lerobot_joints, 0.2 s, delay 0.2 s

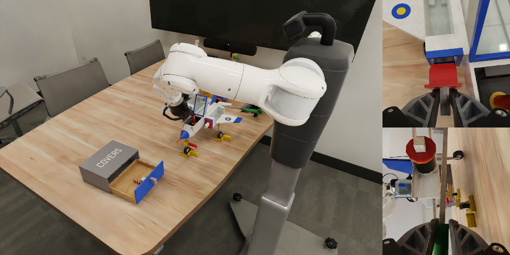R joints -68 -13 4 -72 119 29 77, 274 -300 87, 48 88 -6, -12 0 -99, 14. L joints -13 -69 42 -78 -68 13 -41, 458 -6 122, -4 -48 -88, -99 10 -1, 10. Camera -65 823 744, 42 -71 -56, -86 -51 0
{"right_j1.pos": -67.5, "right_j2.pos": -12.8, "right_j3.pos": 3.8, "right_j4.pos": -72.2, "right_j5.pos": 119.2, "right_j6.pos": 29.5, "right_j7.pos": 77.5, "right_grip.pos": 17, "left_j1.pos": -13.5, "left_j2.pos": -68.5, "left_j3.pos": 41.5, "left_j4.pos": -78.4, "left_j5.pos": -68.0, "left_j6.pos": 13.1, "left_j7.pos": -40.6, "left_grip.pos": 12}

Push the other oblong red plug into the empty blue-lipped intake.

{"right_j1.pos": -67.5, "right_j2.pos": -12.8, "right_j3.pos": 3.8, "right_j4.pos": -72.2, "right_j5.pos": 119.2, "right_j6.pos": 29.5, "right_j7.pos": 77.5, "right_grip.pos": 0, "left_j1.pos": -13.5, "left_j2.pos": -69.6, "left_j3.pos": 41.2, "left_j4.pos": -78.1, "left_j5.pos": -68.4, "left_j6.pos": 13.9, "left_j7.pos": -40.6, "left_grip.pos": 0}
